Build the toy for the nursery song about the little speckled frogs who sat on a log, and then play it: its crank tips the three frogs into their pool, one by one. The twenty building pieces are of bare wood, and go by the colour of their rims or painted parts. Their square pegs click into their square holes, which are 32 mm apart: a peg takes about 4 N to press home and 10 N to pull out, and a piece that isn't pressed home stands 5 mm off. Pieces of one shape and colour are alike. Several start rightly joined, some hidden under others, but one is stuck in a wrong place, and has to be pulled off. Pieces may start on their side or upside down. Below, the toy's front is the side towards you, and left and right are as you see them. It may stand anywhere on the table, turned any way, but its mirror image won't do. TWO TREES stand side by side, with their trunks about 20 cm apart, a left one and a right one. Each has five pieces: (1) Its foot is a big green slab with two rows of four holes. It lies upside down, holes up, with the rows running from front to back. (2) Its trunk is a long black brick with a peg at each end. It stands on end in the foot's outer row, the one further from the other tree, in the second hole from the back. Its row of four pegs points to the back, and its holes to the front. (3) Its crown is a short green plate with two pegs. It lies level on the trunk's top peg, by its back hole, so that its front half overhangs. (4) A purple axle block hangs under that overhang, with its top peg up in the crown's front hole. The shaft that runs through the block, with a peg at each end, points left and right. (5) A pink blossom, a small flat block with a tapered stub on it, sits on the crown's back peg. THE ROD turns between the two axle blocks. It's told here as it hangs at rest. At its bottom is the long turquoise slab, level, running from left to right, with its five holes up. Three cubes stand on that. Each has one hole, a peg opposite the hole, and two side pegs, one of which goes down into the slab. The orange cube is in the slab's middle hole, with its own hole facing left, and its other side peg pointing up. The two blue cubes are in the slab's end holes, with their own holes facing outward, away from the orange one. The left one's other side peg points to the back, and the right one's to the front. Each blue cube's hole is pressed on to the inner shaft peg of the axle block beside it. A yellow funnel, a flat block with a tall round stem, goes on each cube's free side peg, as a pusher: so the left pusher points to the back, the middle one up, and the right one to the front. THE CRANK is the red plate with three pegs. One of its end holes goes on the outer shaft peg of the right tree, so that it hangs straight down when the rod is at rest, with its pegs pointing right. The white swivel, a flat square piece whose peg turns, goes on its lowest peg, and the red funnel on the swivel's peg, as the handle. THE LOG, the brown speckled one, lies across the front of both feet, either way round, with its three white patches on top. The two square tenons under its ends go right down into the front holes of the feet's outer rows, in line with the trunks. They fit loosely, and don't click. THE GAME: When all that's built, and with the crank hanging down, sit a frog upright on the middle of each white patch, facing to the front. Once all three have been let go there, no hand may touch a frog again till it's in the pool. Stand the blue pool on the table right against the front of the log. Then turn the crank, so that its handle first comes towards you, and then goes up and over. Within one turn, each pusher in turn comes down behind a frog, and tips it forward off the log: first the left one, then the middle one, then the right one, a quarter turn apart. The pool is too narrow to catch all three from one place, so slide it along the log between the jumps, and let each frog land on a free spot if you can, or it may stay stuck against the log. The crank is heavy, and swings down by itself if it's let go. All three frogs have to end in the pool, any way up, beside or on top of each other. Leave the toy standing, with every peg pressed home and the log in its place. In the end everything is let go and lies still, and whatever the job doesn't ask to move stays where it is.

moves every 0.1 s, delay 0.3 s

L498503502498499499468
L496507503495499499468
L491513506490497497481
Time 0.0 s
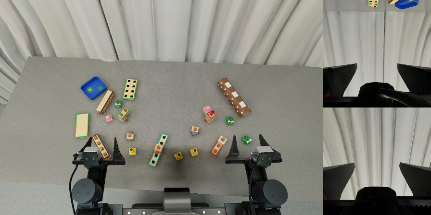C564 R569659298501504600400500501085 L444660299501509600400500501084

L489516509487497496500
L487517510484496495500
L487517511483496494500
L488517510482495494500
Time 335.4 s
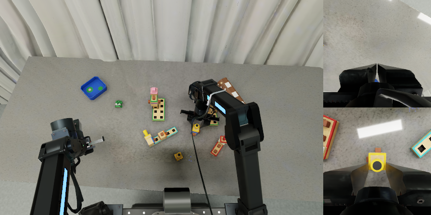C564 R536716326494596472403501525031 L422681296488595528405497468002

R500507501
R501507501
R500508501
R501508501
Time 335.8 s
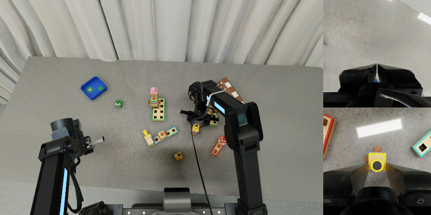C564 R536718327494596473403501525031 L422681296488595528405497468002

R501506501
R501507501501500499490
R501508501
R502509502
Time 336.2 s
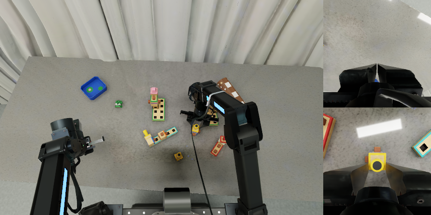C564 R536719327494596473403501526031 L422681296488595528405497468002

R502510502502500498490
R500500500500500500490
hold
hold
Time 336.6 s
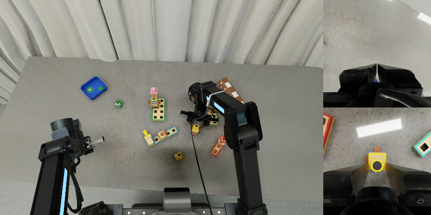C564 R536719327494596473403501526031 L422681296488595528405497468002

hold
R500501500500500500517
R500501500500500500517
R500501500500500500515
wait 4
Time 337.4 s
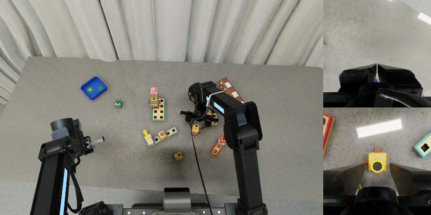C564 R536720327494596472403501526046 L422681296488595528405497468002

R500495501
R501490503
R502482504
R502476505
R501471504500501500507
R500468502500502500507
R497468497499506501500
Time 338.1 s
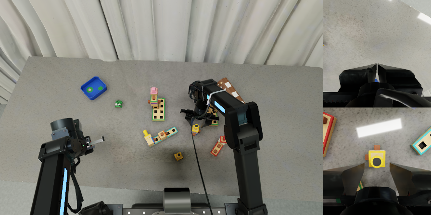C564 R536716328494596473403501526047 L422681296488595528405497468002

R494469493499509502500
R489473487499514503500
R486476483499517504500
R483484481498519505500
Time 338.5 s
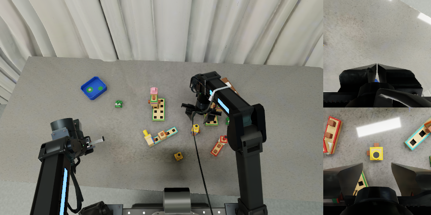C564 R536705329493596474404501530053 L422681296488595528405497468002

R482489482498520506500
R482495481498521506500
R482498480498522506500
R483502479497521506500
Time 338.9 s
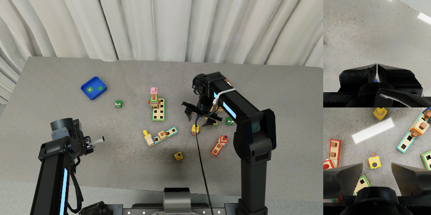C564 R532698323484595474413498548053 L422681296488595528405497468002

R483504479497521506500
R484509478496521506500
R484512477495521507500
R486518478495519507500
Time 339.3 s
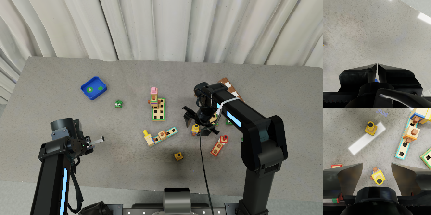C564 R528699314473593476428497569053 L422681296488595528405497468002

R488519481496516506500
R490517486497513505500
R492514491498509504500
R493511493499506503500
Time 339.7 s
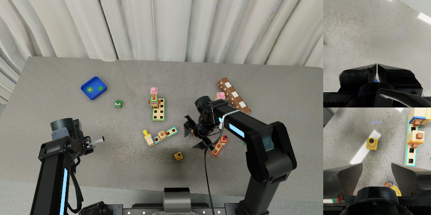C564 R524705304462590478447499585053 L422681296488595528405497468002

R495510494499504503500
R496509494498504502500
R496507495499503502500
R496505496499502502500
